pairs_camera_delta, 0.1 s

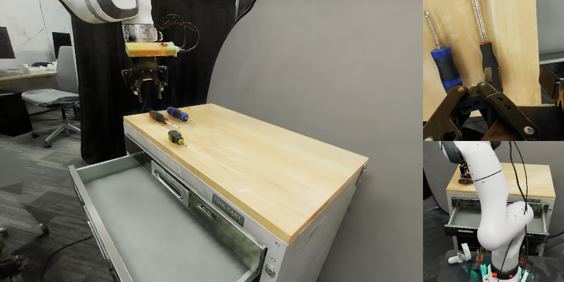R -207 -145 702, 3 89 46, -86 26 -45, 62. Camera 265, 7 -91 -41

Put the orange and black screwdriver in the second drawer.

position x=+5 y=-4 z=+21 rotation rx=-0.5 ry=-5.4 rz=-0.3 grip=+1
